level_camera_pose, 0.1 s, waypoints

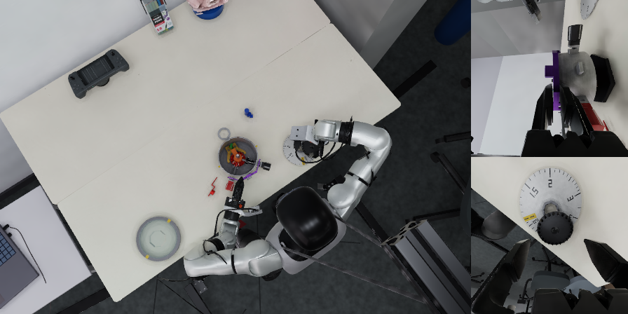R 254 1371 322, 0 100 0, 17 0 99, 81. L 7 1341 192, 25 -2 97, -6 100 4, 9. Camera 1440, -1 98 20, 100 1 0
R563843331500600500517500599081 L502835298525498597494600504009

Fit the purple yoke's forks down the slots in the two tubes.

R563843331500600500517500599082 L503838298526496596495600505000
